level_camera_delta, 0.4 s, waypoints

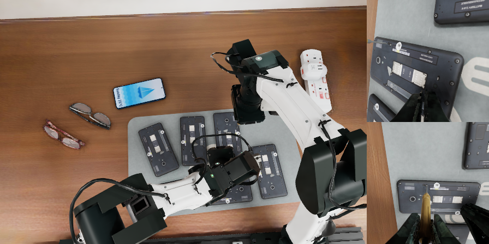R 156 783 304, 1 100 -2, 11 -2 -99, 10. L 120 862 218, 25 76 60, 20 57 -80, 0. Camera 886, -1 94 34, 100 1 0

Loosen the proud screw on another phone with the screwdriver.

R500502500501499500490 L496507498498500502500
